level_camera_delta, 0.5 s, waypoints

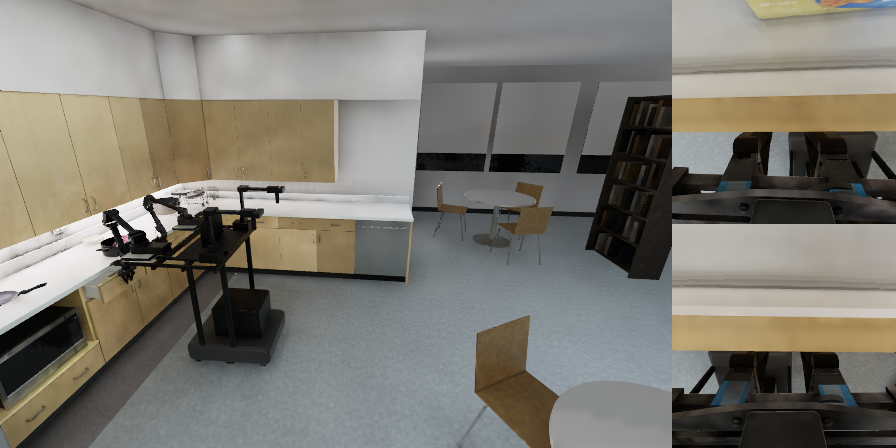R -1545 1257 2677, -6 100 2, 9 -2 100, 36. L -1611 1257 2208, -11 99 0, 14 2 99, 36. Camera 1136, 0 33 94, 100 0 0

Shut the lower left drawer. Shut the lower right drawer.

R409499510502501530499 L414499513505497527499
